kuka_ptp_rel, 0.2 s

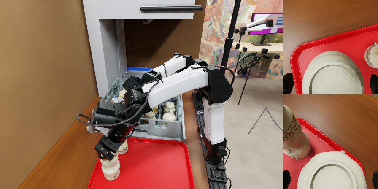R joints 50 138 126 -30 7 4, 422 241 159, 53 50 -68, 69 -73 0, 93. L joints 24 104 85 -47 17 31, 418 376 162, 49 -11 -86, -19 -98 2, 87. Camera 207 764 624, 17 -85 -49, -98 -19 -2

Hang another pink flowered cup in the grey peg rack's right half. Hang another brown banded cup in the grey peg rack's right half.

R: PTP_REL {A1 0.05, A2 0.06, A3 0.16, A4 -0.12, A5 0.04, A6 0.03}
R: GRIP(93.7)
L: PTP_REL {A1 -0.05, A2 -0.03, A3 -0.14, A4 0.17, A5 -0.02, A6 -0.05}
